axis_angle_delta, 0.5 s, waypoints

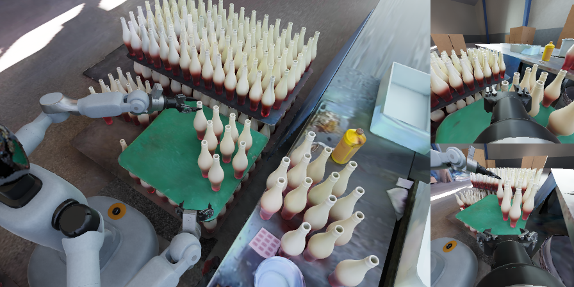R 296 -445 199, 74 31 -59, 38 -93 -1, 102. L 723 -230 276, 67 -61 -42, -67 -74 0, 62. Camera -108 -730 1271, 53 26 -81, 43 -90 0

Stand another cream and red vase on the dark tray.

left position: 1.0 -0.6 -0.6; rotation: 0.45 0.02 0.89 0.3; gripper: 0.0
